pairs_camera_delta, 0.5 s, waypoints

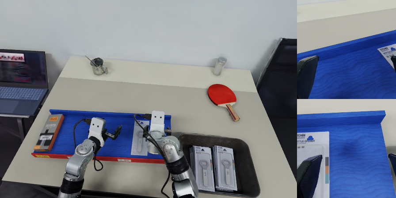R 38 121 738, 9 -13 99, 99 8 -8, 74. L -155 101 735, 39 -48 79, 91 34 -24, 80. Camera 774, 3 -63 -78

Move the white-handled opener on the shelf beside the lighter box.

R: position x=+142 y=+53 z=-37 rotation rx=+1.0 ry=-0.5 rz=+1.1 grip=+5 | L: position x=+106 y=+20 z=+11 rotation rx=-30.4 ry=-18.6 rz=-9.8
